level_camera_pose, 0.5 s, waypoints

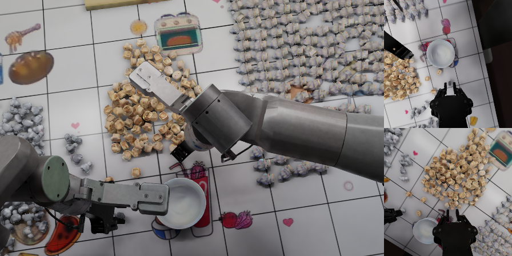R -8 857 261, -17 97 16, 69 1 72, 21. L -131 851 134, 32 95 -2, -6 0 -100, 20. Camera 894, 0 95 33, 100 0 0
R498714315483597516569501572021 L467713283532595498494500400020

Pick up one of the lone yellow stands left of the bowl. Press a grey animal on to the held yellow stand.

R499719315483597516569501573021 L467717284531595498494500400020
